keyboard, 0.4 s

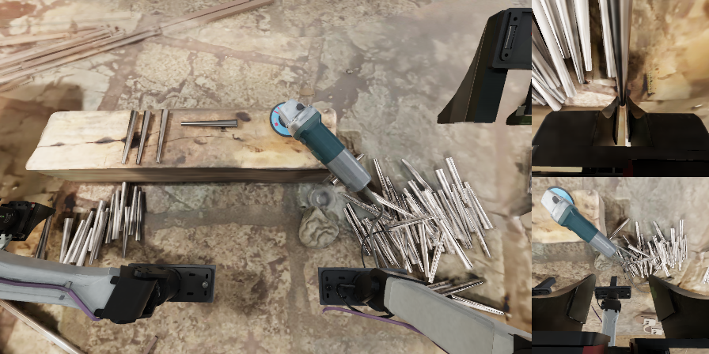R 286 246 154, 3 88 47, 100 -1 -4, 87. L -654 640 64, 3 99 -10, -100 3 0, 10. Camera 703, 0 96 27, 100 0 0

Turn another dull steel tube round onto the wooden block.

L> f1 x10
